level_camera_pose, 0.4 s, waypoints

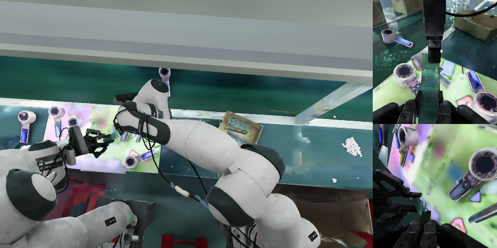R -286 1029 227, -56 78 -29, 69 63 35, 4. L -347 1061 203, 74 57 36, 43 0 -90, 28. Camera 1181, 0 97 25, 100 0 0
R429757307444578471569563535004 L413765301574557536543500410028

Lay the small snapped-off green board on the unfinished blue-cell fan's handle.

R433757309451584477576554535000 L414765301575555536543500410000
